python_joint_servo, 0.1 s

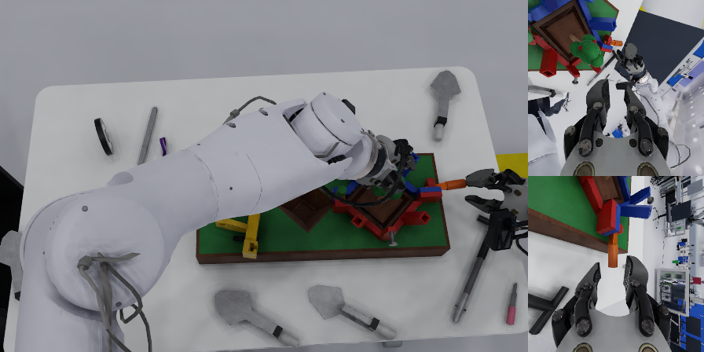R joints -3 -43 -70 -60 -48 18 -56, 487 -346 89, 50 74 -45, 64 4 76, 37. L joints -18 -92 39 -70 -121 23 -17, 467 -174 244, 12 -66 -74, 39 -66 65, 23. Camera 139 72 1019, 39 -2 -92, -6 -100 0
right.servo_j([-0.054, -0.748, -1.222, -1.042, -0.842, 0.318, -0.984])
right.gripper.move(0.037)
left.servo_j([-0.318, -1.608, 0.676, -1.222, -2.110, 0.399, -0.289])
left.gripper.move(0.023)

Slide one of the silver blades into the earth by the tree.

right.servo_j([0.098, -0.654, -1.298, -1.240, -0.880, 0.279, -0.930])
right.gripper.move(0.038)
left.gripper.move(0.024)
